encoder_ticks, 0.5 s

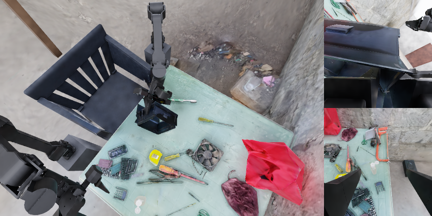R joints 1 70 75 -44 0 -1, 355 -427 280, 77 0 -64, 1 -100 1, 86. L joints -53 108 73 16 19 -40, 283 -51 189, 27 -91 -31, -60 -41 69, 7. Camera 473 -223 862, -21 31 -93, 83 56 0
2055,2848,2896,1549,2052,2042,86,1440,3279,2875,2233,2265,1590,7

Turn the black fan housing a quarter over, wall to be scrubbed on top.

2055,2848,2896,1549,2052,2042,86,1428,3254,2791,2359,2181,1333,0
